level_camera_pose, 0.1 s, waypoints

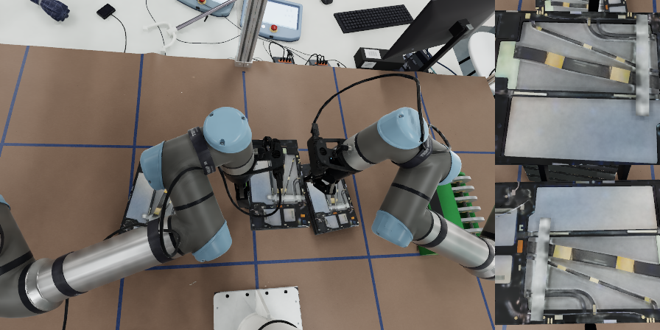R 287 720 261, -25 97 -1, -8 -1 100, 0. L 115 736 245, 25 97 1, 8 -1 -100, 88. Camera 980, 16 92 37, 99 -17 0
R572680315475597499492499600000 L529684311525597501508499400088

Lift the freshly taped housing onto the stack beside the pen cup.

R563681313475597497489500599000 L522684311525597502510499401088
